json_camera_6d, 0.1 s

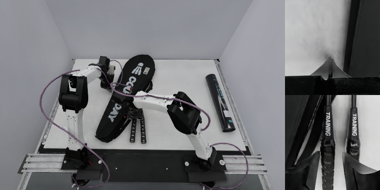R -42 133 899, 7 25 97, 100 -2 -6, 37. L -216 -37 1043, 13 27 96, 98 9 -16, 0. Camera 854, -1 -57 -82
{"right": {"position": [-0.042, 0.133, 0.899], "rotation": [-0.006, -0.968, 0.252, 0.998, -0.022, -0.062], "gripper": 0.037}, "left": {"position": [-0.216, -0.037, 1.043], "rotation": [0.132, -0.959, 0.251, 0.983, 0.094, -0.158], "gripper": 0.000}}

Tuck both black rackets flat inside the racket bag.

{"right": {"position": [-0.040, 0.125, 0.878], "rotation": [0.009, -0.968, 0.252, 1.000, 0.002, -0.031], "gripper": 0.036}, "left": {"position": [-0.224, -0.006, 1.019], "rotation": [0.150, -0.939, 0.310, 0.970, 0.079, -0.232], "gripper": 0.000}}
